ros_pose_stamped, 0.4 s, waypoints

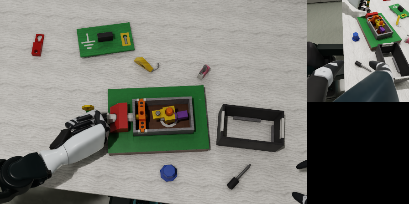R 352 -258 225, 8 79 -61, 99 -11 -1, 45, tips -6 59 201, 1 119 199, -12 80 139, -35 88 135, -57 99 133. L 464 182 80, 84 17 -51, 19 -98 -2, 14, tips -14 91 187, -7 159 172, 5 111 123, 28 117 119, 51 127 115. Camera 196 -3 1006, 33 5 -94, 14 -99 0
right_pose: {position: {x: 0.3521, y: -0.2579, z: 0.2252}, orientation: {x: -0.671, y: -0.597, z: -0.325, w: 0.297}}
right_gripper: {position: 0.0452}
right_thumb: {thumb_x: -0.0056, thumb_y: 0.0595, thumb_z: 0.2015}
right_index: {index_x: 0.0008, index_y: 0.1187, index_z: 0.1986}
right_middle: {middle_x: -0.0121, middle_y: 0.0801, middle_z: 0.1385}
right_ring: {ring_x: -0.0349, ring_y: 0.0884, ring_z: 0.1346}
right_little: {little_x: -0.0573, little_y: 0.0993, little_z: 0.1334}
left_pose: {position: {x: 0.4644, y: 0.1821, z: 0.0797}, orientation: {x: -0.866, y: -0.077, z: -0.491, w: 0.053}}
left_gripper: {position: 0.0144}
left_thumb: {thumb_x: -0.0144, thumb_y: 0.0910, thumb_z: 0.1867}
left_index: {index_x: -0.0069, index_y: 0.1586, index_z: 0.1722}
left_middle: {middle_x: 0.0049, middle_y: 0.1111, middle_z: 0.1233}
left_ring: {ring_x: 0.0280, ring_y: 0.1173, ring_z: 0.1188}
left_little: {little_x: 0.0513, little_y: 0.1272, little_z: 0.1151}

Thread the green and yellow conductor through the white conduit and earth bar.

right_pose: {position: {x: 0.3522, y: -0.2580, z: 0.2249}, orientation: {x: -0.671, y: -0.596, z: -0.329, w: 0.294}}
right_gripper: {position: 0.0502}
right_thumb: {thumb_x: -0.0056, thumb_y: 0.0598, thumb_z: 0.2015}
right_index: {index_x: 0.0006, index_y: 0.1173, index_z: 0.1983}
left_pose: {position: {x: 0.4655, y: 0.1828, z: 0.0811}, orientation: {x: -0.866, y: -0.077, z: -0.491, w: 0.053}}
left_gripper: {position: 0.0345}
left_thumb: {thumb_x: -0.0152, thumb_y: 0.0830, thumb_z: 0.1845}
left_index: {index_x: -0.0070, index_y: 0.1631, index_z: 0.1728}
